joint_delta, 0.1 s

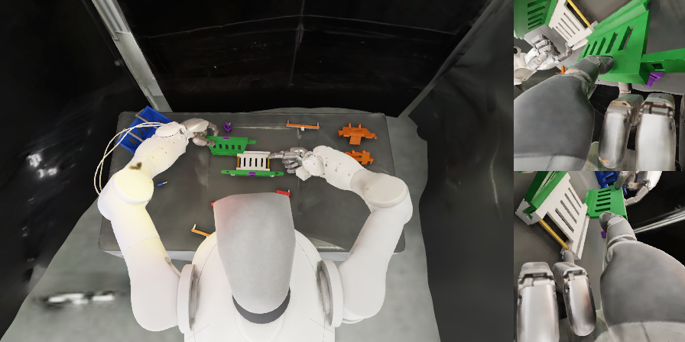R joints 84 -37 -34 69 13 8 -11, 491 -72 51, -8 98 -21, -32 17 93, 58, tips -55 -61 201, -52 -130 201, -25 -77 96, -5 -80 91, 13 -87 82. L joints 93 -29 -47 54 -46 -3 22, 569 158 87, -13 -50 -86, 99 -6 -11, 15, tips -42 83 193, -42 107 193, -25 77 98, -4 79 93, 14 85 83. Camera 47 2 1210, 32 -1 -95, -3 -100 0

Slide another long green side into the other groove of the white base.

R500500500500500500500502t500500500i500500500 L504499501516500488485485t500500500i500500500
